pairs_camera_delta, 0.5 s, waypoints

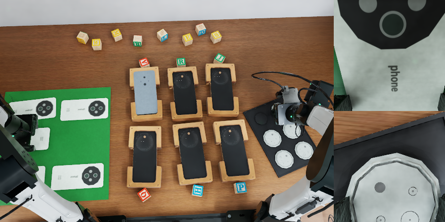R 395 3 965, -5 -7 100, 100 -9 4, 53. L -443 91 929, 0 36 93, -5 -93 36, 73. Camera 916, 0 -36 -93

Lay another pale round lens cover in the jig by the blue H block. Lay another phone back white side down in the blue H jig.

R: position x=-19 y=-18 z=-58 rotation rx=+2.8 ry=+0.8 rz=+0.0 grip=-11 | L: position x=+2 y=-10 z=-33 rotation rx=-0.9 ry=+0.6 rz=-0.2 grip=-10
